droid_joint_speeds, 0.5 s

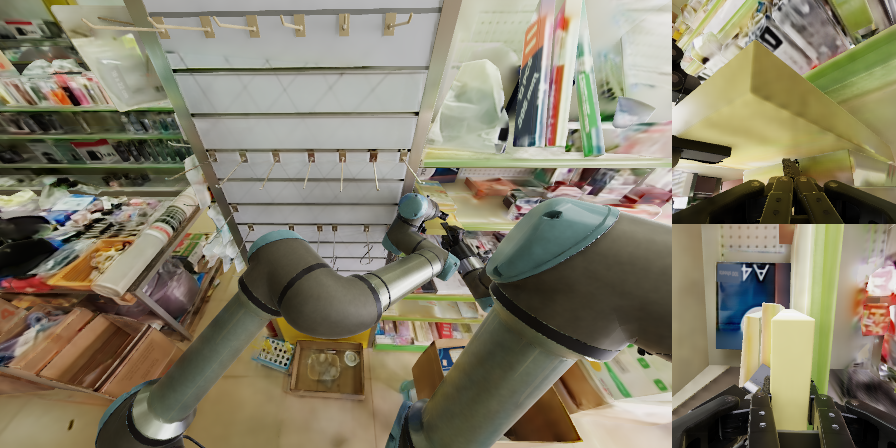R joints 52 -65 113 -48 45 91, 696 -410 18, 99 11 0, -1 0 -100, 29. L joints 40 -32 53 -168 -84 -3, 766 -393 46, 61 -57 -55, 68 73 0, 0. Camera 72 -15 594, 75 2 -67, 2 -100 -1

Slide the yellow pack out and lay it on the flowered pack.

[-0.06, -0.07, 0.12, -0.04, -0.06, 0.00, 1.00, 0.00, -0.02, -0.02, 0.04, 0.00, 0.00, 1.00]
